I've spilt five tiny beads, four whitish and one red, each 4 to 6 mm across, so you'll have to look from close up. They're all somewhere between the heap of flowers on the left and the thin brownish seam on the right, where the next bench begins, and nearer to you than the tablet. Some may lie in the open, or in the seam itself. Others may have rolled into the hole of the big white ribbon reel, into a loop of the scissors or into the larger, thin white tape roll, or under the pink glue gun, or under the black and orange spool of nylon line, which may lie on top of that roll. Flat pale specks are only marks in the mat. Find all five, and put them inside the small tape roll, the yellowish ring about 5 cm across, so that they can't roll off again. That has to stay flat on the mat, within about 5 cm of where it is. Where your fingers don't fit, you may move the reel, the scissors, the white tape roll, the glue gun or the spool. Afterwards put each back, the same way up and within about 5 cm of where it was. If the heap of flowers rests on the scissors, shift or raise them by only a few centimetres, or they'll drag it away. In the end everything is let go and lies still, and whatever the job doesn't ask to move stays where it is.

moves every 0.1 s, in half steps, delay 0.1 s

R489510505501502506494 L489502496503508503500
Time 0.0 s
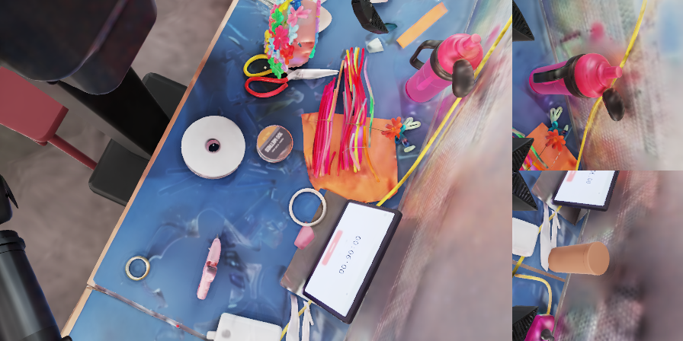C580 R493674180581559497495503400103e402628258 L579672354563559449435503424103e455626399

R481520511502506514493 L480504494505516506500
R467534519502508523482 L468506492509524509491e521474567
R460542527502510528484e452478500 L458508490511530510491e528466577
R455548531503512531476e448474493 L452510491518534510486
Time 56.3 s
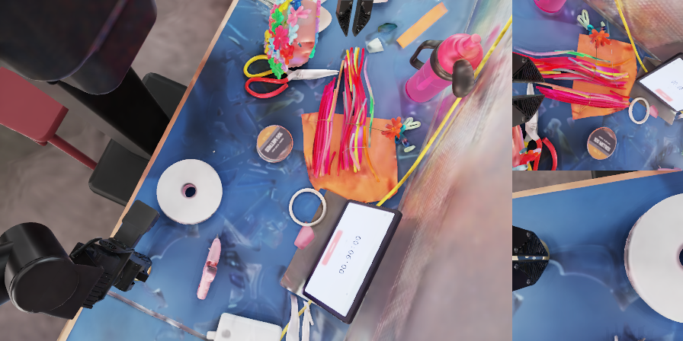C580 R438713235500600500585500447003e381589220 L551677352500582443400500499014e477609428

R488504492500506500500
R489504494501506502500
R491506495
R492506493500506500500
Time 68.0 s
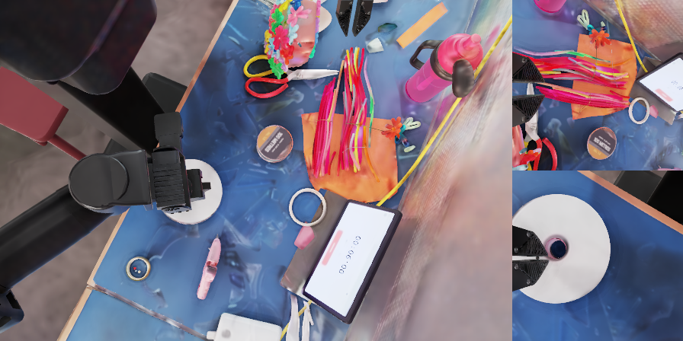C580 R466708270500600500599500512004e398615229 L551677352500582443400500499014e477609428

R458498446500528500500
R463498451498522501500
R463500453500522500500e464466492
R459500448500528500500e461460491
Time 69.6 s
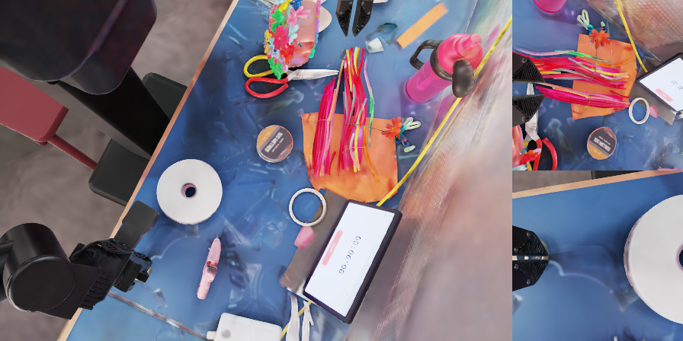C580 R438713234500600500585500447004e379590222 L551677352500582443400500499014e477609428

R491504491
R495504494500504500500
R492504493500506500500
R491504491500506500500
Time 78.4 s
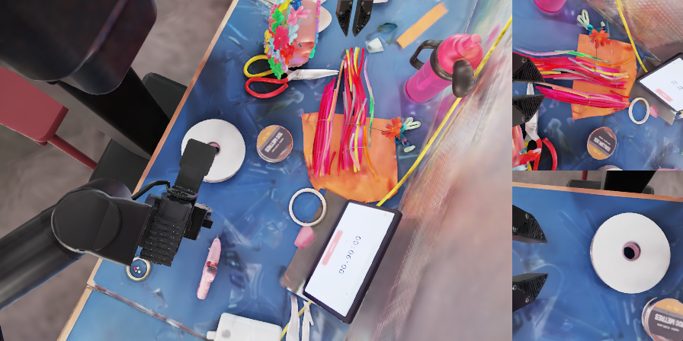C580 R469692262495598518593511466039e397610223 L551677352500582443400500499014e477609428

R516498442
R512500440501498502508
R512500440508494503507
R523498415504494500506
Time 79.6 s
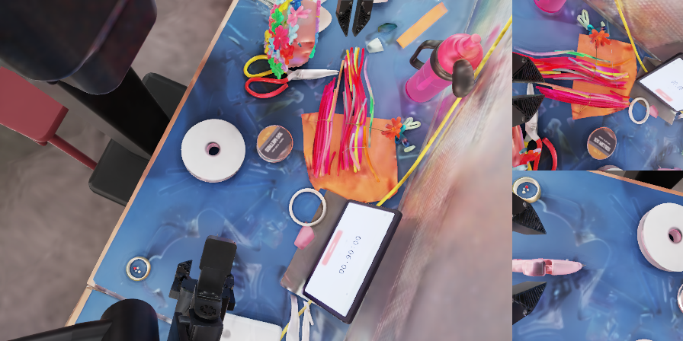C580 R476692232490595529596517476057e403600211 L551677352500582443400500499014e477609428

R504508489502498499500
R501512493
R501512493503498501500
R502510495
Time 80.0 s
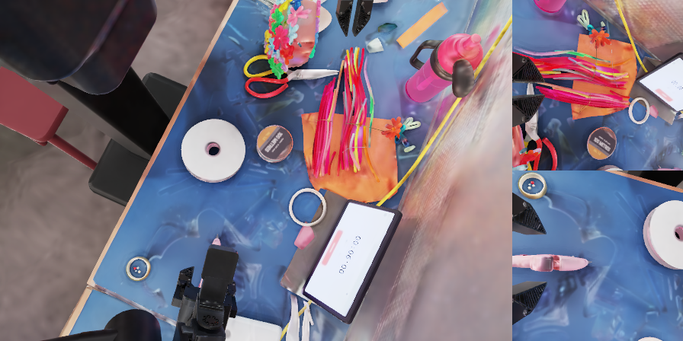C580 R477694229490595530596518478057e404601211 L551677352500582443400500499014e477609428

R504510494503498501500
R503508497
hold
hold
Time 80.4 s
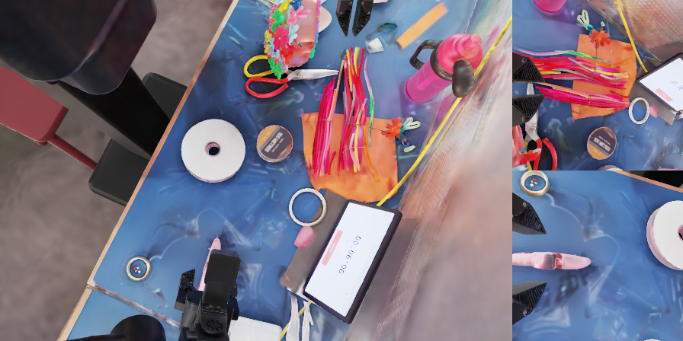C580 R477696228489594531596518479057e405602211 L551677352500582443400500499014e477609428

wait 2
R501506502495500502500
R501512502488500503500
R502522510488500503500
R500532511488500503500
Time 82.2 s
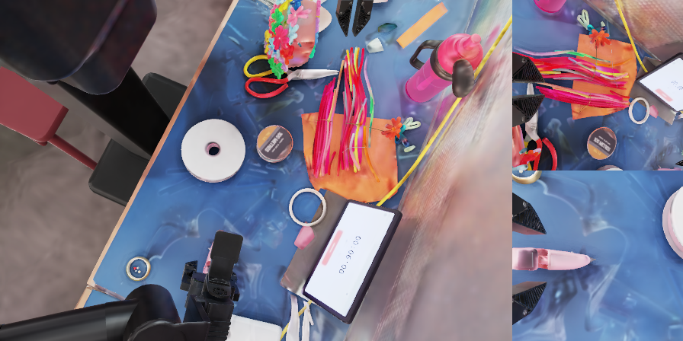C580 R476709231486597522595519477053e408609216 L551677352500582443400500499014e477609428

R502500499500500500460
R500500500500500500471
R500500500500500500477
R500500500500500500477
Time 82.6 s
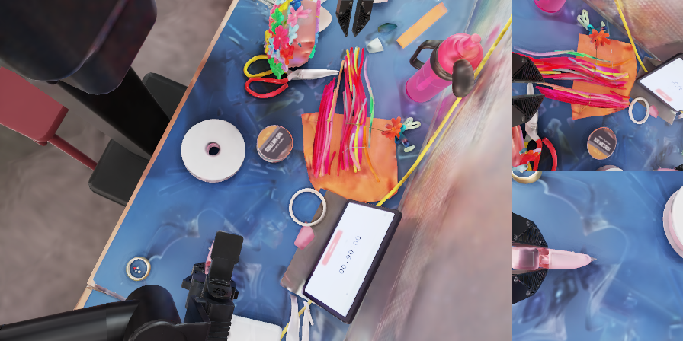C580 R476709231486597522595519477025e408609216 L551677352500582443400500499014e477609428

R500500500500500500477
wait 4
R502486499
R504472498500504500490
R517476490500514500490
R528490483500522500490
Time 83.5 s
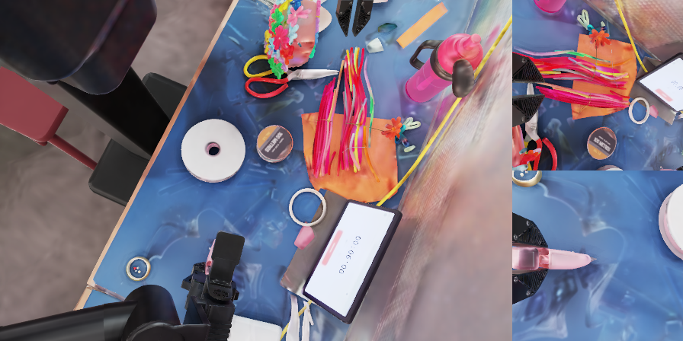C580 R477706231486597522595519474025e408608216 L551677352500582443400500499014e477609428

R535498484499524498490
R534502483499524498490
R524512489500516500490
R513520494500508500490
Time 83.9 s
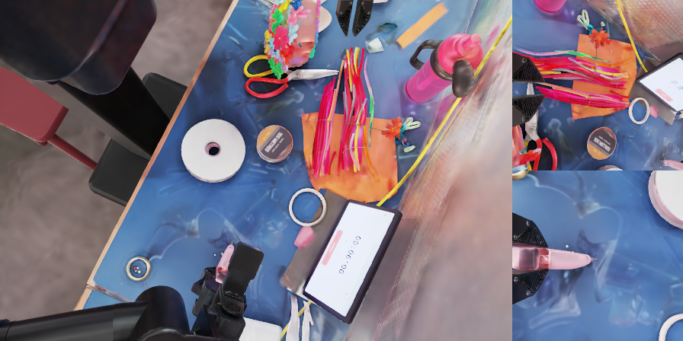C580 R482706228490597524589519460025e410611217 L551677352500582443400500499014e477609428

R505516498
R501508497
R503504497
hold
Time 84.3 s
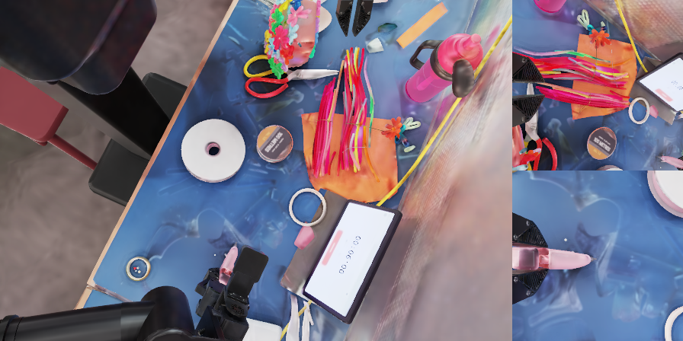C580 R483709227491597524588519457025e411613218 L551677352500582443400500499014e477609428

R502500499500500500526
R500500500500500500526
R500500500500500500523
R500500500500500500510
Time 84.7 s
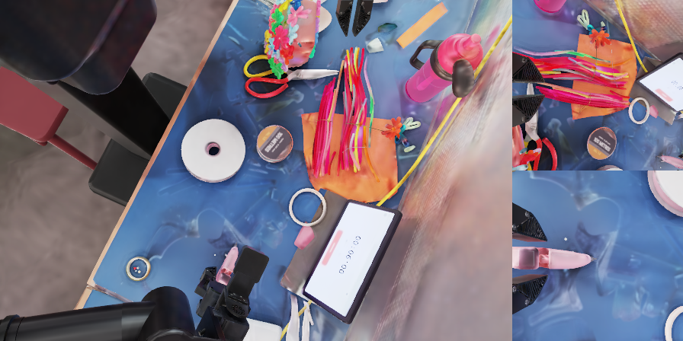C580 R484709227491597524588519457044e411613218 L551677352500582443400500499014e477609428

hold
hold
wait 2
R503486497
R503470492
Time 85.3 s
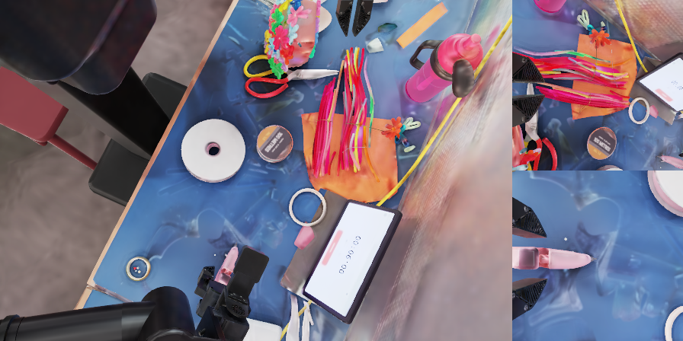C580 R484709227491597524588519457050e411612218 L551677352500582443400500499014e477609428

R505454487
R504446485
R505454487
R503464488
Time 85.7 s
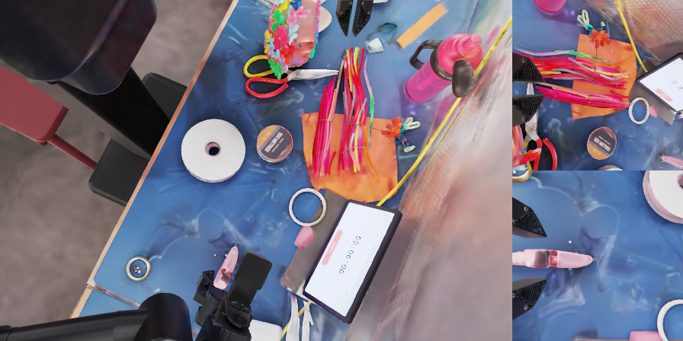C580 R485700225491596524588519457050e410610216 L551677352500582443400500499014e477609428

R501482493
R501494497
hold
hold
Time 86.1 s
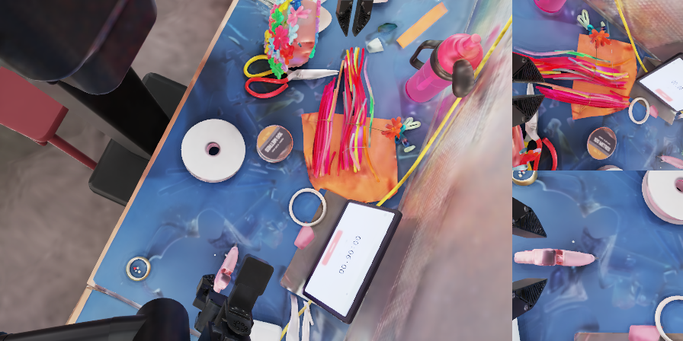C580 R485697224491597524588519457050e410608215 L551677352500582443400500499014e477609428

R500488500497508499500
R500476500496516500500
R491476509495526498490
R487480519492534497490
R475488533493536499483
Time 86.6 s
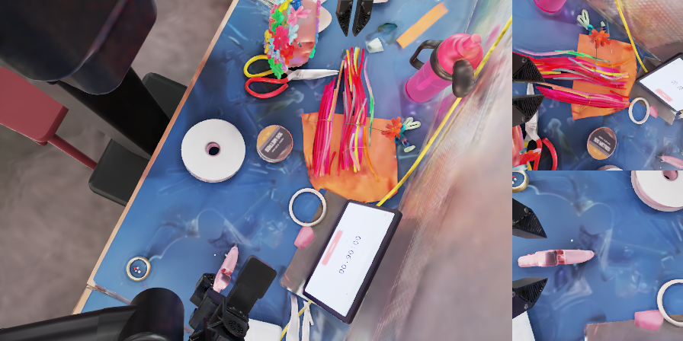C580 R484693224495598521581516443045e407609216 L551677352500582443400500499014e477609428

R473494543496536500487
R472500545496536500484
R475504546496536500489
R476510544496536500485
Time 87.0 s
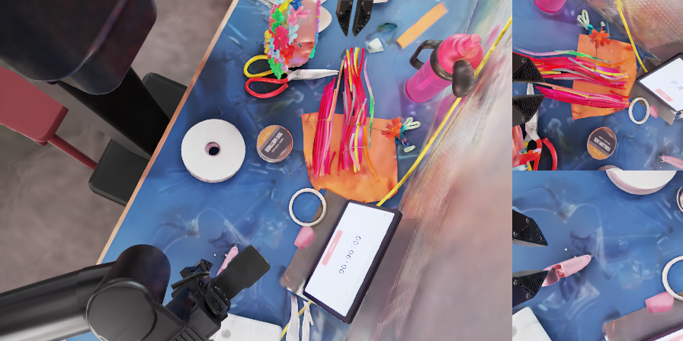C580 R480692231501599516562512422027e402612223 L551677352500582443400500499014e477609428

R478516538494536501489
R482524532495536502493
R488528527495536504500
R492536517495536504500
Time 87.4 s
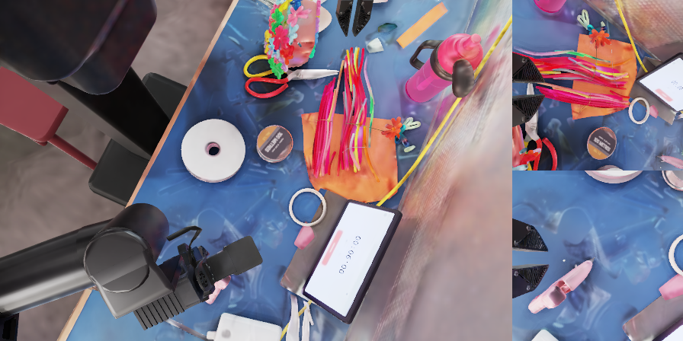C580 R476695237504599509538507408015e401619232 L551677352500582443400500499014e477609428

R497544512495536502500e511552607
R492552512498538505500
R492548510498536505500
R496532502497524503500e519522572
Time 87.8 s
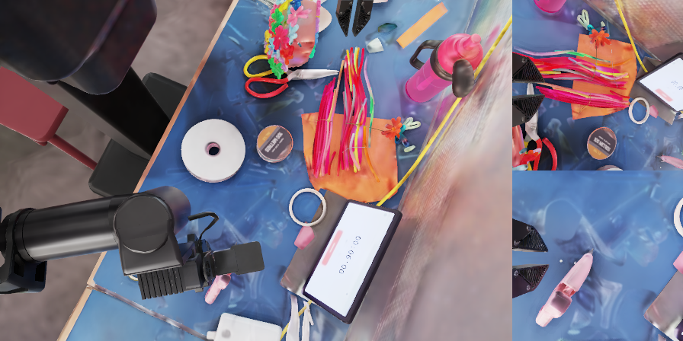C580 R476704238504600504513503401015e405627250 L551677352500582443400500499014e477609428

R496528506500520504500
R496526502499520503500
R500520500498516501500e520510555
R498516501499514503500e518508554
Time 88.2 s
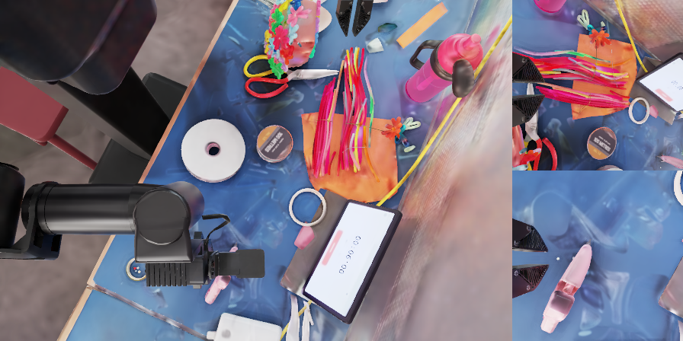C580 R476709238502600501499501400015e409631261 L551677352500582443400500499014e477609428

R494518505502512504500
R496516502501510502500
R499512498498510501500
R501512502498512501500
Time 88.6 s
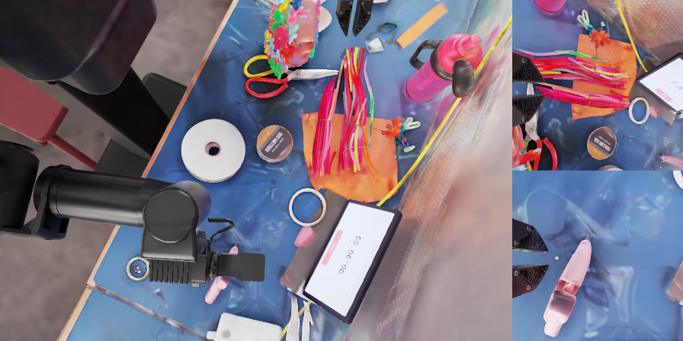C580 R475712238501600500491501400015e412632268 L551677352500582443400500499014e477609428

R501510502499510503500e517502528
R501506502
hold
hold
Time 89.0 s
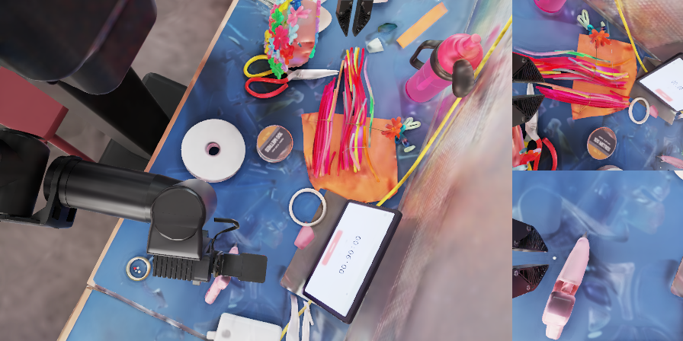C580 R475714239500600500486500401015e414633272 L551677352500582443400500499014e477609428

hold
R504504498
R506506499
R504510500
R502512499
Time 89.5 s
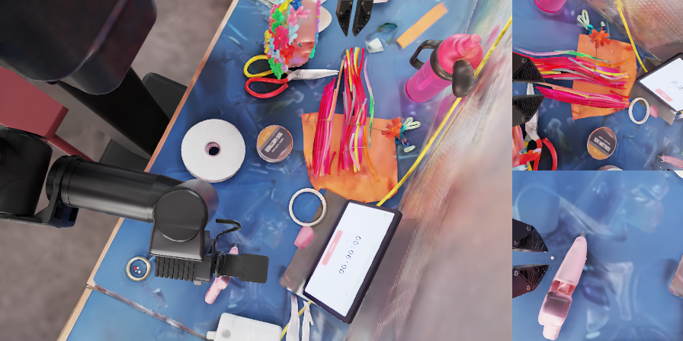C580 R476714238500600500486499401015e415633273 L551677352500582443400500499014e477609428

R500514500
R500514500
R498512501
R498510501
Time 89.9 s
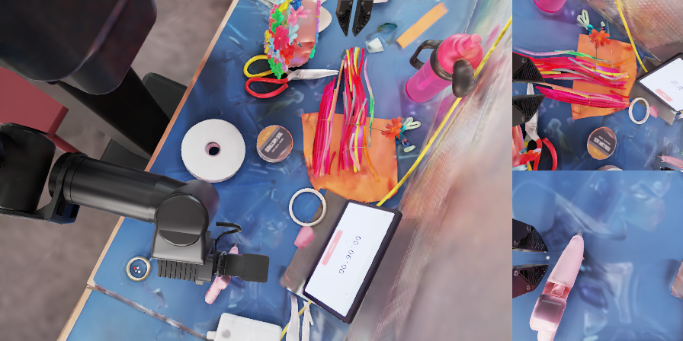C580 R476717238500600499486499401015e416633274 L551677352500582443400500499014e477609428

R498510501
R498510501e493500490
R498506501e494500487
R498502496
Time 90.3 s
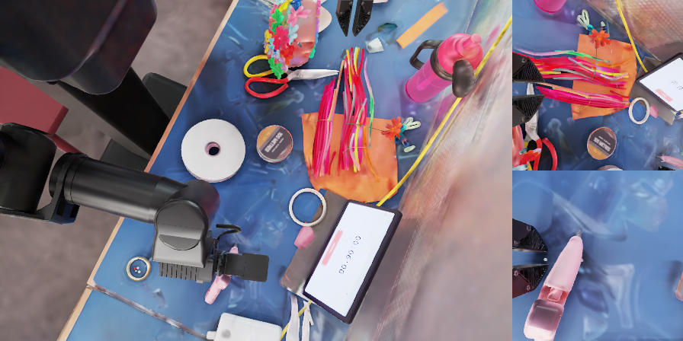C580 R476719239500600500486500401015e416633274 L551677352500582443400500499014e477609428

R502502499
R502504499
R500504500
R498504501
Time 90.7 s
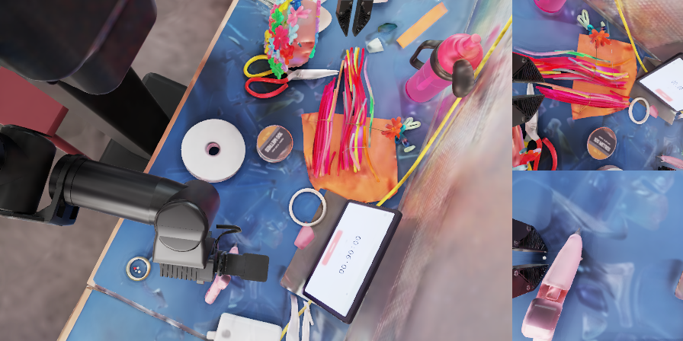C580 R476720238500600500486500401015e416633274 L551677352500582443400500499014e477609428

R500500500
hold
hold
hold
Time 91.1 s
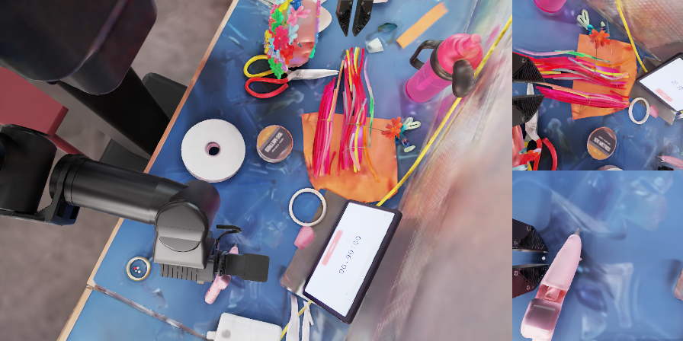C580 R476720238500600500486500401015e416633274 L551677352500582443400500499014e477609428

hold
R499502498
hold
R499502498500500500486
R500502500500500500486
R499502503500500500492
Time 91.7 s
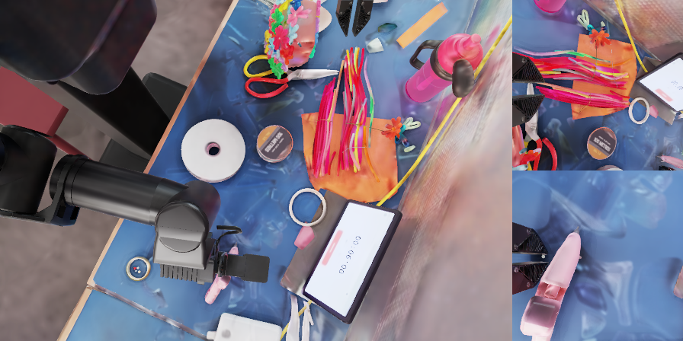C580 R476720238500600499486499401006e416633273 L551677352500582443400500499014e477609428

R499502503
R499502503
R499502503
R499502503
R499502503
R499502503
R499502503
R499502503
R499502503
R499502503
R499502503
R499482503500500500509
R499460503
R504428498
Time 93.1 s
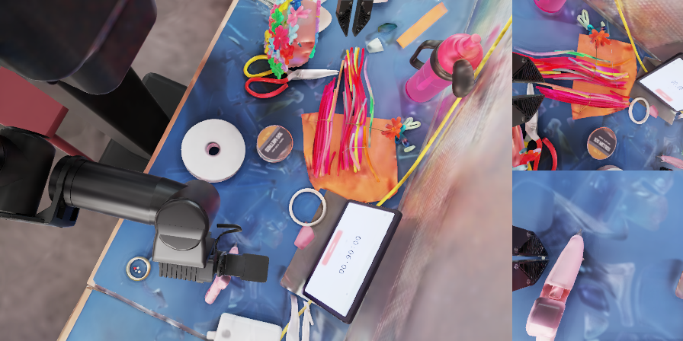C580 R476717239499600500485500401003e416633273 L551677352500582443400500499014e477609428

R507408497
R486414498
R461424491e463486563
R437458487e453482567
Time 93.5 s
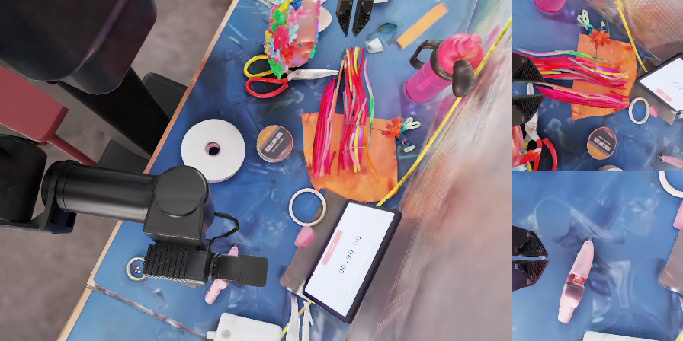C580 R474700237500600499487499401004e412632271 L551677352500582443400500499014e477609428

R424486492503506501500
R428496486
R429500484
R426506483
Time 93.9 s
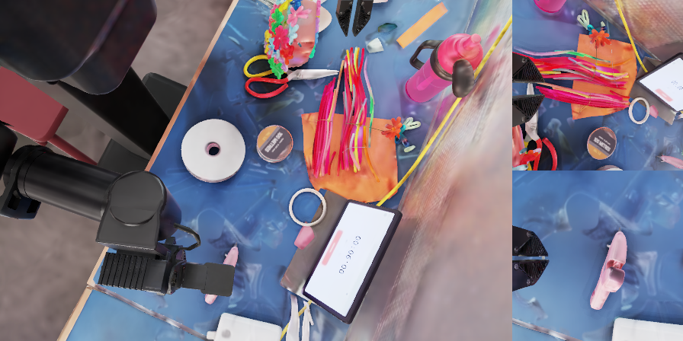C580 R461697236500600500486500401004e401628277 L551677352500582443400500499014e477609428

R429506484
R436520485
R441536487
R445538490e461474506
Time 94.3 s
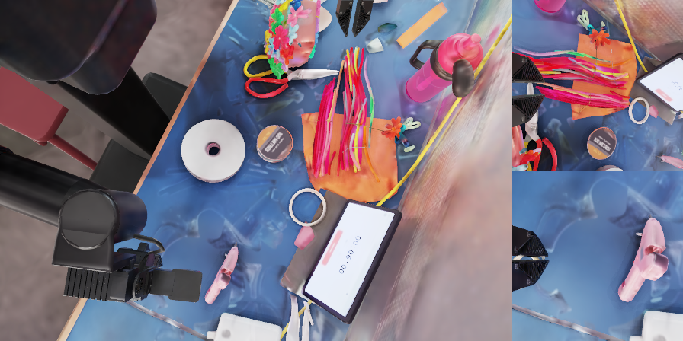C580 R448701233500600500486500401004e390622277 L551677352500582443400500499014e477609428

R452536491e469478499
R461530487
R470528492
R476524495e482488490
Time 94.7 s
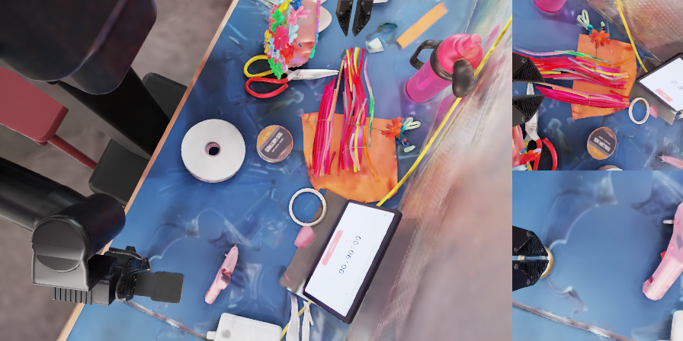C580 R440709231500600499486499401004e385619279 L551677352500582443400500499014e477609428

R480518496e479488479
R485508491
R489508496
R489508496
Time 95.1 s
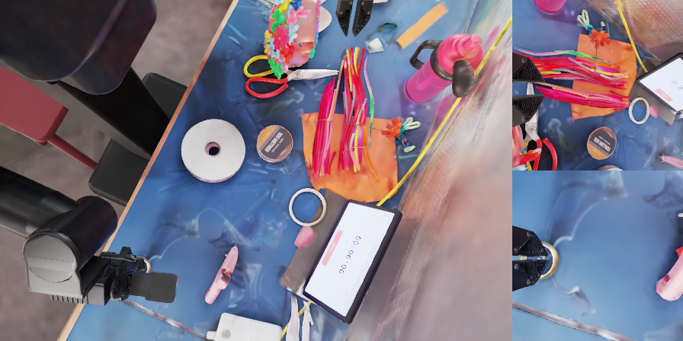C580 R437712231500600500486500401004e383617277 L551677352500582443400500499014e477609428

R488510499e485490482
R490510498e485490476
R490506492
R492506497
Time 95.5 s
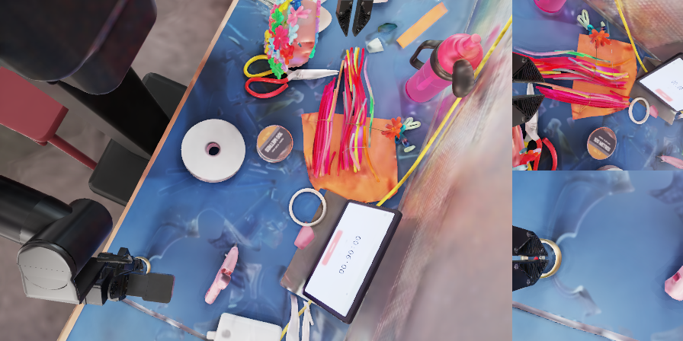C580 R435715231500600500485500401004e381616275 L551677352500582443400500499014e477609428

R492504497
Re492494488
Re493496485
R500496496
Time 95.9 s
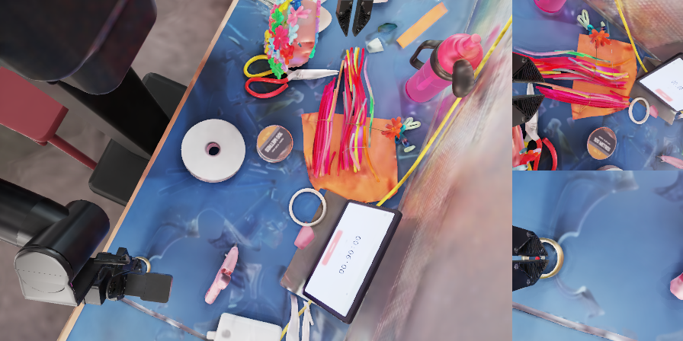C580 R434716230500600500485500401004e380615274 L551677352500582443400500499014e477609428

hold
hold
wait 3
R502510504500500500490
R500520509
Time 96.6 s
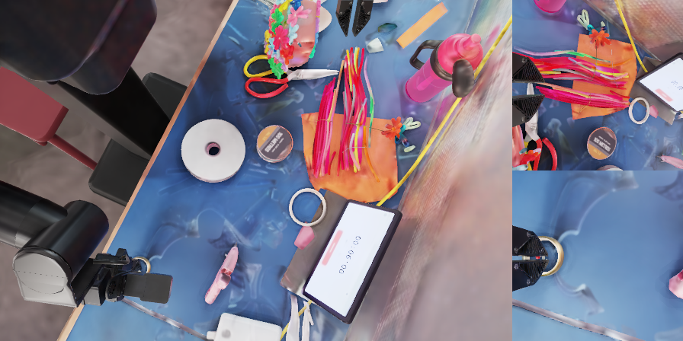C580 R434716230500600499486499401003e380615273 L551677352500582443400500499014e477609428

R500516509502500499514
R500506504502500499511e499498492
R499502498500500500508e498498490
R498498496
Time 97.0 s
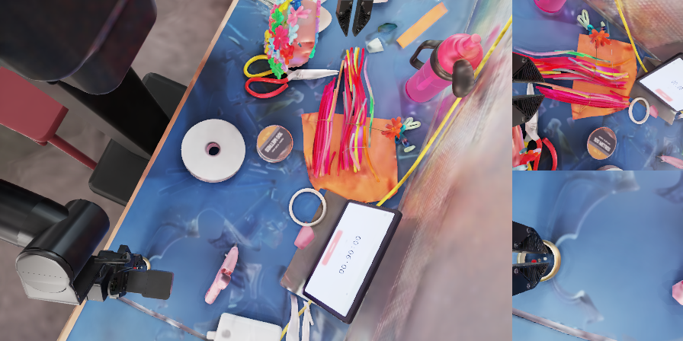C580 R434718231500600500485500401012e380615274 L551677352500582443400500499014e477609428

hold
hold
hold
R499490498
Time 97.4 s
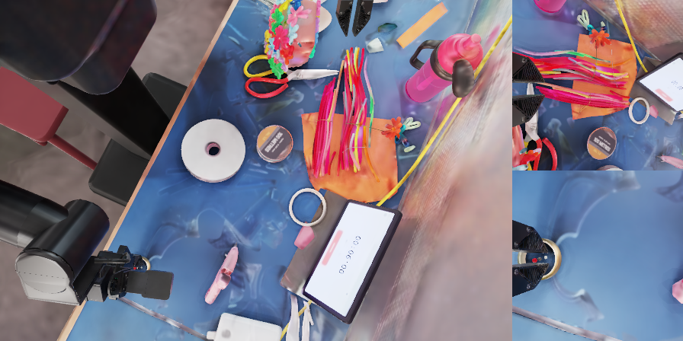C580 R434718231500600499486500401013e380615273 L551677352500582443400500499014e477609428

R500478500
R499462494
R500450491500500496500
R499446454496500482500
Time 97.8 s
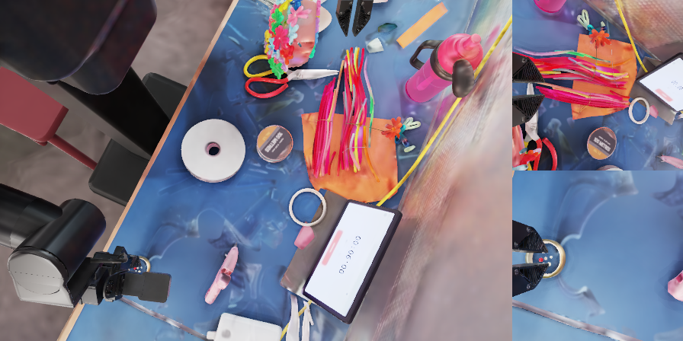C580 R434712231501600500486500401013e378613272 L551677352500582443400500499014e477609428

R493446422494500472500e457452506
R481454419494502476500e462456499
R479466433493502485500
R486478454497502488500
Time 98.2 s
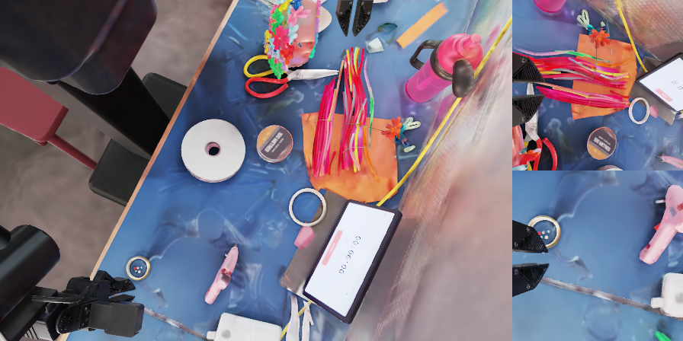C580 R435702218518598498487500401013e371606273 L551677352500582443400500499014e477609428

R489484466498502490500
R491486471499502492500e484478483
R493494485e483478477
R490494483497500499500
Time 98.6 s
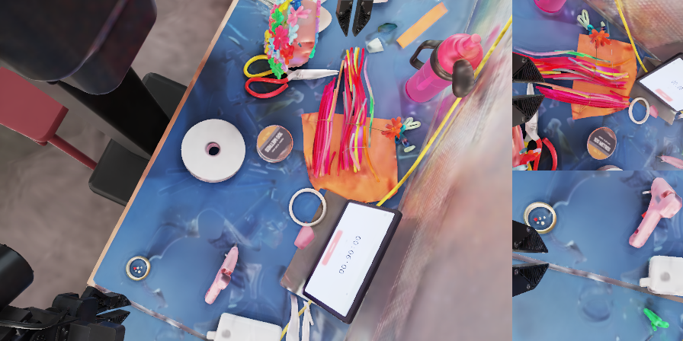C580 R434699212526597497486500401013e369603272 L551677352500582443400500499014e477609428

R494494487498500496500
R493494485
R494496487500502496500e488484483
R499496487e487480482
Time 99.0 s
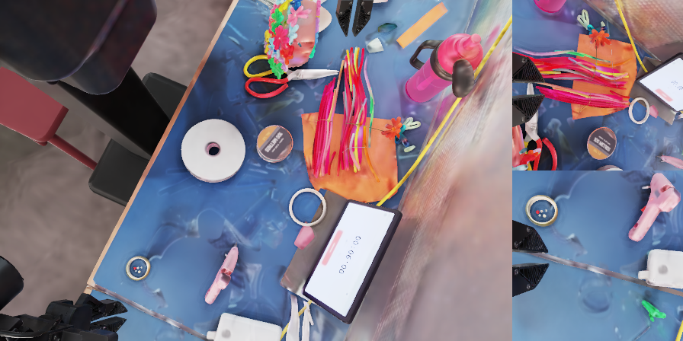C580 R434698210528596496486500401013e367601271 L551677352500582443400500499014e477609428

R488494483497500499500
R494494487
R495498494
Re495492494
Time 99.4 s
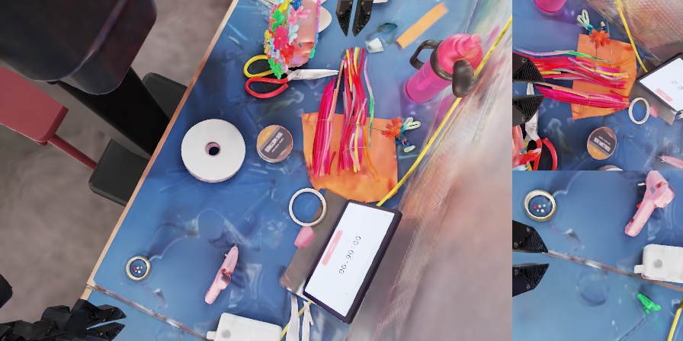C580 R433697207530595495486499401013e366599269 L551677352500582443400500499014e477609428

Re495492494
R496502500
hold
hold
